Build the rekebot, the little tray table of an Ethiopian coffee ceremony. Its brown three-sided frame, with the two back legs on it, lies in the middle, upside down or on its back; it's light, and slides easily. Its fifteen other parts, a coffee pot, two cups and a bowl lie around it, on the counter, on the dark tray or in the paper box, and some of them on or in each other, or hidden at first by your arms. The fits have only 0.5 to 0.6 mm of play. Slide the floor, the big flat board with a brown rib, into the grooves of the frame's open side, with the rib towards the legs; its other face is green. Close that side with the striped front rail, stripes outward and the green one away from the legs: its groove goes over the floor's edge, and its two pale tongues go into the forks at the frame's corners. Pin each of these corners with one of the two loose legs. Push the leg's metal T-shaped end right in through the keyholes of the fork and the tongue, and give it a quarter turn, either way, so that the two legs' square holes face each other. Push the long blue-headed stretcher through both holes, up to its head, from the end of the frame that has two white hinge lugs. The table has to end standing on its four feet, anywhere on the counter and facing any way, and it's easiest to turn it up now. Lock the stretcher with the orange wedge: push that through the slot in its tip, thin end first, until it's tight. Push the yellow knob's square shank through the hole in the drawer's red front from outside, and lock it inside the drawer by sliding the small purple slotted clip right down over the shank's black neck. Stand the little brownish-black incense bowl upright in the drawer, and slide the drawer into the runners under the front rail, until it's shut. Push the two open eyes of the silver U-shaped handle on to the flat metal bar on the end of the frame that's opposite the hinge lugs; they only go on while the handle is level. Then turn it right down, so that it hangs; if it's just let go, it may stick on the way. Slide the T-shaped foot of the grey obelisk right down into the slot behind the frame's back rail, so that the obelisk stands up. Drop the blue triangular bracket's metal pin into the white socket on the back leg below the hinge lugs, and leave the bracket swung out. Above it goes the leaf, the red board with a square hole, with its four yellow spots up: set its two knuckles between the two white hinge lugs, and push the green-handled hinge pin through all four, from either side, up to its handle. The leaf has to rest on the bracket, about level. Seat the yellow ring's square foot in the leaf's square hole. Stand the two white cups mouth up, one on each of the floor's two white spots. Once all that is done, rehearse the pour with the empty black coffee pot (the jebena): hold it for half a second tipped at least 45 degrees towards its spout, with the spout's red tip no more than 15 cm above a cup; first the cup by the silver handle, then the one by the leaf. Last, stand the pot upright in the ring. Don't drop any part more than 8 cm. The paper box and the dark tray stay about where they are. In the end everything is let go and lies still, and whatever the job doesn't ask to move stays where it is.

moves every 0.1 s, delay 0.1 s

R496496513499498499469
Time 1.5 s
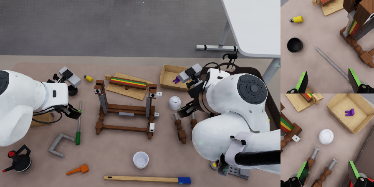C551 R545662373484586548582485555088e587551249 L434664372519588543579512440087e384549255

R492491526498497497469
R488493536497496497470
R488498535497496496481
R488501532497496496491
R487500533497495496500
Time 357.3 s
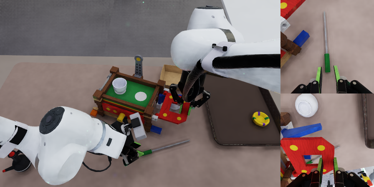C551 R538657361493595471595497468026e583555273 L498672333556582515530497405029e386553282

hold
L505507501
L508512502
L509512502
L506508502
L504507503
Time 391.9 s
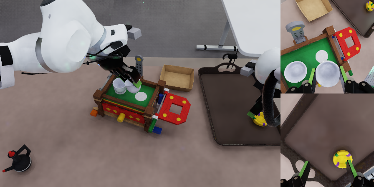C551 R604662367493600503571503571082e582552256 L493633375546588508570469435053e396552272

R532517505498500496500 L510504504507505508490
R519512506 L506504504504502505490
R511509504500499498500 L504505505504502505490
R510511502499499497500 L506506505506504506490
R514515502 L509506504506504507490
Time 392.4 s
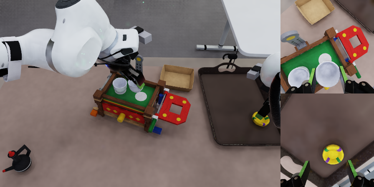C551 R615667368498600501570501571082e586552261 L496634376537592515567485427053e398552274

R512513504 L507506504504503506490
R506505503 L503506504503502504490
R501501502 L502508503502502503490
L502509502502502503490
L502509502502501503490
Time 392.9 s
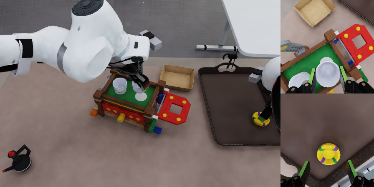C551 R618671368499600500570501571082e588553264 L498638377531593520563495423053e400553276

L503508502502501502490
L503508502502501502490
L501506502
L501503501
hold
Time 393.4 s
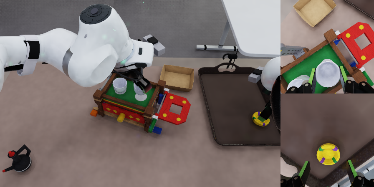C551 R618671368499600500570501571082e588553264 L499641378528593522562500422053e402554278

hold
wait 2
L500506501
L500510501
L500508501
L499506501
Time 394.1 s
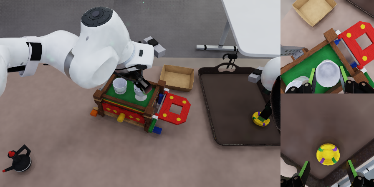C551 R618671368499600500570501571082e589553264 L500643378528594522562500422053e402554278

L499505500
L499508500501500499490
L499507501
L499506500
L499505500
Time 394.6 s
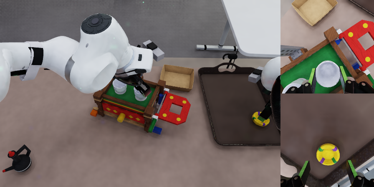C551 R618671368499600500570501571082e589553264 L499646378529593523562500422053e402555279

L500504500
L500503500
hold
hold
L500501500499501500516
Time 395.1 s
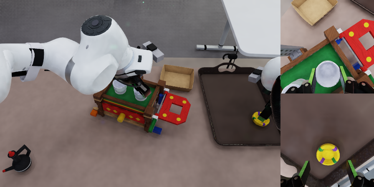C551 R618671368499600500570501571082e589553264 L499647378529593523562500422053e403555279

L500501500499501500516
L500500500500500500516
L501499500500500500511
hold
hold
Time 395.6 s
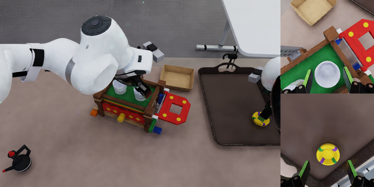C551 R618671368499600500570501571082e589553264 L500647378529593522562500421069e403555279

hold
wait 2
R500511500500500499500 L498494498
R500521500 L496489497
R500518500 L497491497
R501513500 L496491497
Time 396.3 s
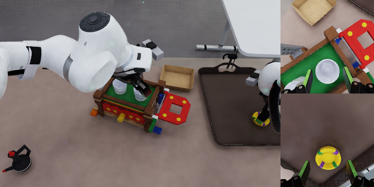C551 R618676368500600500570500571082e590553266 L499644378529593522562500421069e402554278

R500510500 L497490497
R499512499 L496489496
R500506500500499500460 L497490496
R501499500500500500460 L499494498
R500498499500500500460 L499493498
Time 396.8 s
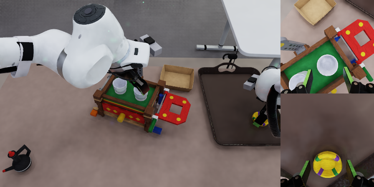C551 R618681369500600500570500571075e592554269 L497639377529593522562500421069e400553275

R500499498500500500460 L499492498
R500500498500500500460 L499493498
R500500498500500500460 L499493499
R500500499500500500460 L499493498
L499496498
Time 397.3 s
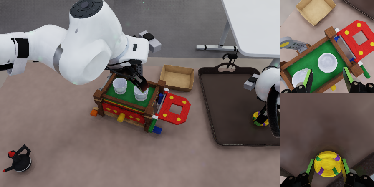C551 R618681369500600500570500571062e592554269 L496635376529593522562500421069e399552274

hold
hold
hold
hold
hold
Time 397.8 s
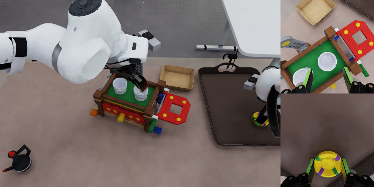C551 R618681368500600500570500571062e592554268 L496635376529593522562500421069e398552273

hold
R491489500 L490493494499499501460
R484478499500502500490 L479485488497498502460
R474474497499504500490 L468487482495497503462
R471481497499504500490 L467496482495497504472
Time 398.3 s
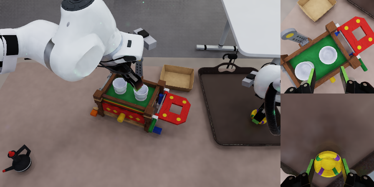C551 R612673368500600500572500569062e588553265 L489630372526595519564498423046e395551269

R470488499500504500490 L468505484495498504481
R470488498500504500490 L468504484495497504491
R470487497500504500490 L467502483494497504500
R469488497500504500490 L467504483494497504500
R482493499 L481504490497499502500
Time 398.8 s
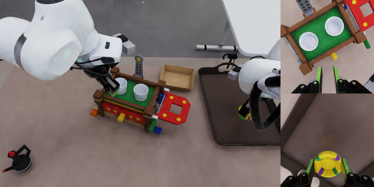C551 R597668368499600501576500565062e582552259 L473633365518598512568496426027e390549261

R481492498499503500490 L480504490497498502500
R476490499499504500490 L475506486496497503500
R466486498500504500490 L466507483495497505500
R480490498 L480503489497499503500
R484492498500503500490 L481505489497498503500
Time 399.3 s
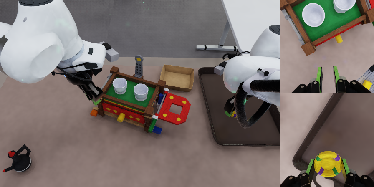C551 R583662367500600501580500560062e578552254 L459636358512599505571495429027e386549255

R478492499499504500490 L474508488496497504500
R466487499499504500490 L465509484495497505500
R479490498 L479503490498499503500
R483492499500503500490 L481504490498498503500
R477492499500504500490 L474507487496497504500
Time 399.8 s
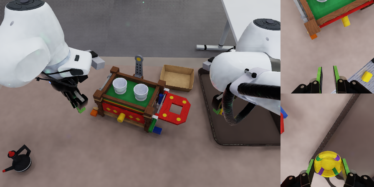C551 R573658367499600500583501555062e576552251 L448639353506600499574495433027e383549250

R466487498500504500490 L465509483495497505500e488501490
R479491498 L479504490498499503500e489501494
R483493499500503500490 L482505490498498503500
R476493500499504500490 L475507487496497504500
R465489499499504500490 L465509484495497505500
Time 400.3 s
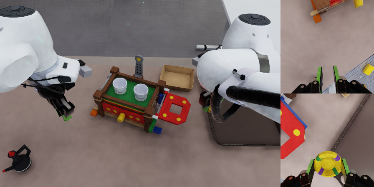C551 R558653366499600501587500550062e574553250 L434644346499600492577495437027e380549247

R479493499 L479504490498498503500
R483496500500503500490 L481504490498498503500
R475496500500504500490 L474507487497498504500
R464493499500504500490 L465509483496497505500
R479496499 L479504490498498503500
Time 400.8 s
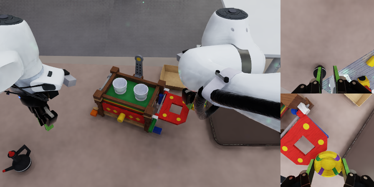C551 R545650365499600501589501545062e573553250 L422647340494599486580497440027e378550243

R486500501499502500490 L482504491498499504500
R483502502500503500490 L479507490497498504500
R477500501 L476508488497498504500
R483500500500502499490 L480505491498498503500
R492500501 L489501494
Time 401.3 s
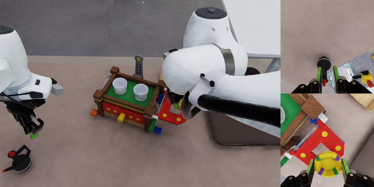C551 R535649365499600501591501542062e573553252 L411650335489598482582499443027e377550240

R496504502 L492504496
R496505501500501500490 L492506496499500501500
R495506501 L491507496
R496505501 L493505497500499501500
R497504502 L494504497
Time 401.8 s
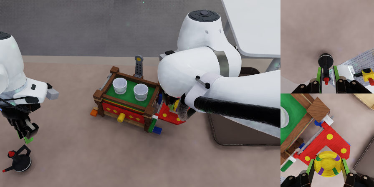C551 R532651365498600501591501540062e573553254 L408653333487597479582499443027e376551238

R497504502500501500490 L494504497500500502500
R497504502 L493504498
R497504501 L494504498
R498503501 L496502499
R499501502 L498500500
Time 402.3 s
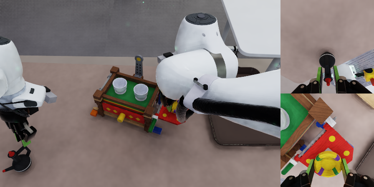C551 R531653365498600501592501540062e574553256 L405655332486597479583500444027e376551238

R500500502
hold
hold
hold
hold
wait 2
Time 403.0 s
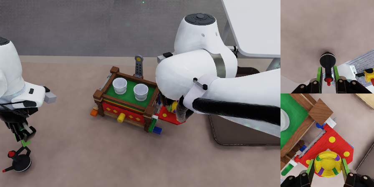C551 R531653365498600501592501540062e574553256 L405655332486597479583500444027e376551238

hold
R500502501
R501504501501501499490
R500506501
R500506500
R500506500
R501506501
R500504500
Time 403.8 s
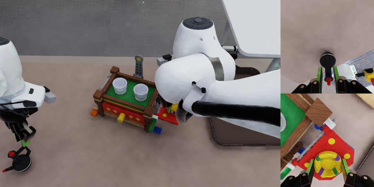C551 R531656365499600502592500539062e574553257 L405655332486597479583500444027e376551237

hold
hold
hold
R500501500500500500516
R500501500500500500516
R500501500500500500516
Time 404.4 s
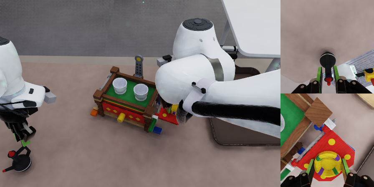C551 R531657365499600502592500539065e574553257 L405655332486597479583500444027e376551237

R500500500500500500511
hold
hold
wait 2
R500490500 L499511497
R500480500 L498522494
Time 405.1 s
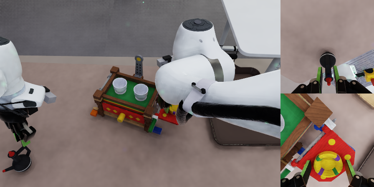C551 R531656365499600502592500539078e574553257 L405655332485597479583500444027e376551238

R510472497 L497526494
R520472494499501500500 L497521497
R519481495 L498511499
R520487496500502501500 L500506500500500501472
R526489495 L500502501500500501472
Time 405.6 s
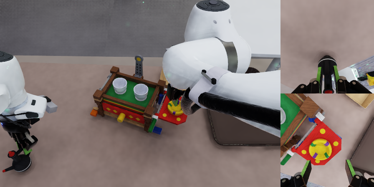C551 R538645364500600501593500537078e572553249 L403664329485597479583501444025e376551238

R532487494500502500500 L501501501500500500474
R529486493 L500501500500500500484
R529488494500502500500 L500501500500500500489
R531488495 L500501500500500500489
R530488494500502501500 L500501500500500500489
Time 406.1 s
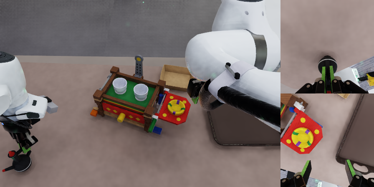C551 R554638362500600501594500533078e570554243 L404664329485597479583501444010e376551239

R529488494
R530488495500502501500
R529488494500502500500
R530489494500502500500
R531489494
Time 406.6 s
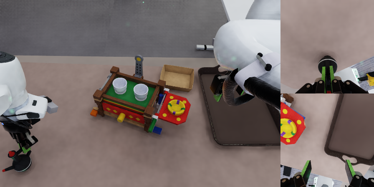C551 R570632359500600501596500529078e570554238 L404664329485597479583501444010e376551239

R531491494500502500500
R528494495
R524495495500501500500
R518496496
R515500496500501500500
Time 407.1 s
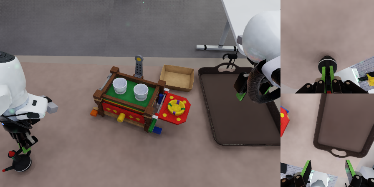C551 R584629357500600500597500526078e570554236 L404664329485597479583501444010e376551239

R512503497
R510505498
R507503499
R507503499500501500500
R507502499
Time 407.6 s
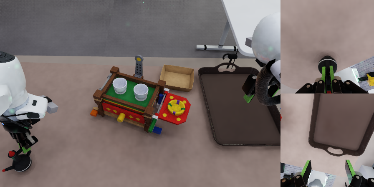C551 R590630356500600500597500525078e570554236 L404664329485597479583501444010e377551239

R507502499
R506503499
R504503500
hold
hold
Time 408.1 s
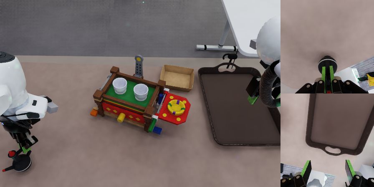C551 R593631355500600500597500524078e570554237 L404664329485597479583501444010e377551239

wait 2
L505488506501495500490
L510475512503491501490
L519466522504487502490
L524467525504483502490
L525474529504482502490
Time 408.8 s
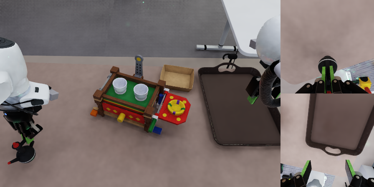C551 R593631355500600500597500524078e570554237 L409656336487598482591505458010e378550240

L523474529504482502490
L524472527504482502490
L524472527504482501490
L524473527504482501490
L524472527504482501490
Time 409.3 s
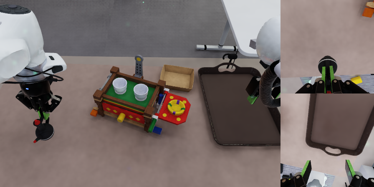C551 R593631355500600500597500524078e570554237 L422644351490599487599509492010e384549251

L525471527503481501490
L525471527503481501490
L524473528503482501490
L524472527504482501490
L522474525503483501490
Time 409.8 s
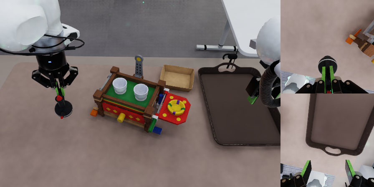C551 R593631355500600500597500524078e570554237 L435632365493599491596509527010e389549263

L519476523503484500490
L513483516502489500490
L514483516502489500490
L518481519502485501490
L516483518502488501490
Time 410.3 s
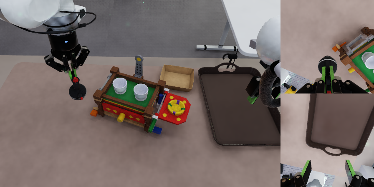C551 R593631355500600500597500524078e570554237 L444624376496600495585506552010e393551273

L516485517502488501490
L517484520503485500490
L515485517502489500490
L513490514501491500490
L512490514502489500490
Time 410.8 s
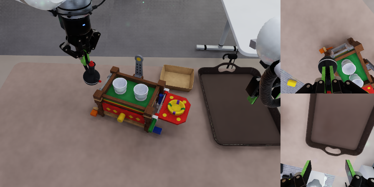C551 R593631355500600500597500524078e570554237 L453619386498600497571504570010e397555284

L514488515502489500490
L510492509501493501490
L507495507501495500490
L505495505501494500490
L506496506501495500490
